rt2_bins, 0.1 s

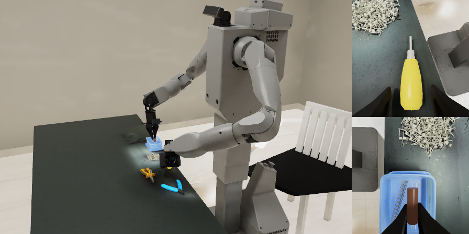R 439 -120 65, 0 38 -93, 100 2 1, 13. L 436 147 22, -18 -68 -71, -97 26 0, 46. Camera 959 1704 881, -32 -88 -34, -94 34 0

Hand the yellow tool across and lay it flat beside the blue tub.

0 129 128 121 128 128 128 255 128 128 126 128 128 128 129
